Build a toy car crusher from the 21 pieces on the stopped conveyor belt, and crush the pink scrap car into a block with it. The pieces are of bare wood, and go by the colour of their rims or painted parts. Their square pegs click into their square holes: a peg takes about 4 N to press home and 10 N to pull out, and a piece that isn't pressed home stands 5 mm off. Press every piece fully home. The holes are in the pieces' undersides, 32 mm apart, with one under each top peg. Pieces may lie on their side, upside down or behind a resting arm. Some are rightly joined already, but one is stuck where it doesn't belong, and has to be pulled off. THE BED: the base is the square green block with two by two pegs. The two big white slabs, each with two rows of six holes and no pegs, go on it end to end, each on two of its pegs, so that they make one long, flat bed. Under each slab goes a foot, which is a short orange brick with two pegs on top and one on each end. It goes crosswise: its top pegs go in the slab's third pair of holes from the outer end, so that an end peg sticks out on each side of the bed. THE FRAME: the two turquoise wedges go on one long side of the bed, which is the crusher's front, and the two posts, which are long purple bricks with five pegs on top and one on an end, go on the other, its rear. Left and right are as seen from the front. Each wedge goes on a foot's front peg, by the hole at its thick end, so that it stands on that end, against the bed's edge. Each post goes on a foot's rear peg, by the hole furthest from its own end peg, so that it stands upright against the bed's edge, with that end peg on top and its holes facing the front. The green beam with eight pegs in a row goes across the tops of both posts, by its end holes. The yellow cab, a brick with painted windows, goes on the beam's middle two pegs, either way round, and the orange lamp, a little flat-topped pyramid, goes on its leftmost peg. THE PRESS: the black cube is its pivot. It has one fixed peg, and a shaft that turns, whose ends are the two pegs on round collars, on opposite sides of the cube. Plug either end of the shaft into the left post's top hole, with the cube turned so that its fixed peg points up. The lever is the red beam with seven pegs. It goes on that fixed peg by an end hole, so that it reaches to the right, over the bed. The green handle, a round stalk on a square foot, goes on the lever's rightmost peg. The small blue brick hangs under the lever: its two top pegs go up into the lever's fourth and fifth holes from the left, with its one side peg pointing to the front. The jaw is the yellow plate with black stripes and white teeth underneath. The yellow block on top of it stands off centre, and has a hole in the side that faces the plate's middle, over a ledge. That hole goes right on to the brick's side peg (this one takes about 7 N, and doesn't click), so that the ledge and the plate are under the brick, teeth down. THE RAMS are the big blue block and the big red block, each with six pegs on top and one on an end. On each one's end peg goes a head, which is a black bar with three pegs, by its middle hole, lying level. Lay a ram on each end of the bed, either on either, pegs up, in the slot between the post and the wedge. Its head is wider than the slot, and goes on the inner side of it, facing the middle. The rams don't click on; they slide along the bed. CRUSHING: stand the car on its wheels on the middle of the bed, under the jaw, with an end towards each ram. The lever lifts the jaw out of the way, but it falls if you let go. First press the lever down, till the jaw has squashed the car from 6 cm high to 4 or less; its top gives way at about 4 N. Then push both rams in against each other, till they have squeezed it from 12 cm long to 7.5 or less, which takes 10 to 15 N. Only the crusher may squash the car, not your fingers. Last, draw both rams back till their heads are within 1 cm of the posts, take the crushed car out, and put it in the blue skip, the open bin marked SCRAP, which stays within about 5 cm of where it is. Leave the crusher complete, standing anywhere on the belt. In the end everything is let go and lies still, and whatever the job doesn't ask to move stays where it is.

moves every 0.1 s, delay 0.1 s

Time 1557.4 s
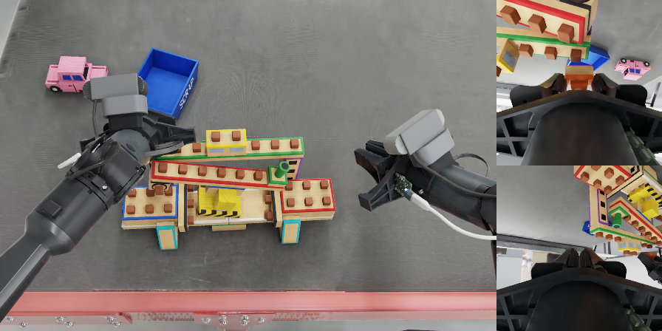C563 R547651338448556565421498439000 L465662352502572569401510493031

hold
L502503501501501499490
L503505502
L502508501
L500509500499500499490
L499510499
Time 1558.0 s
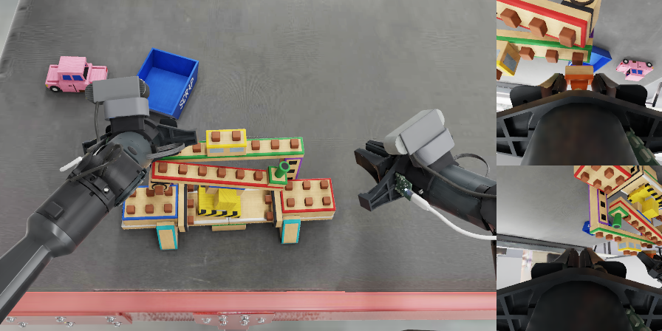C563 R547651338448556565421498439000 L466663352503571570401511494031

L498509499497499500490
L499508497497499500490
L499509495496499500490
L501509492496499499490
